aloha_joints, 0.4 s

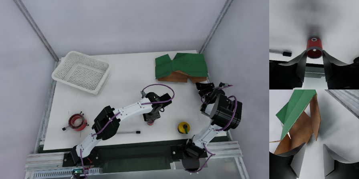R joints -32 108 33 59 -23 45, 410 -463 57, 95 -15 -26, -30 -60 -74, 45. L joints -64 133 116 -70 -11 -75, 199 -103 46, 17 3 -98, 20 -98 0, 41. Camera -85 13 959, 48 -3 -88, -6 -100 0
[-1.115, 2.318, 2.026, -1.217, -0.184, -1.308, 0.45, -0.562, 1.879, 0.574, 1.035, -0.393, 0.778, 0.49]

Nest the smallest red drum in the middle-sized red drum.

[-1.055, 2.087, 1.792, -1.186, -0.160, -1.074, 0.00, -0.562, 1.879, 0.574, 1.035, -0.393, 0.778, 0.49]
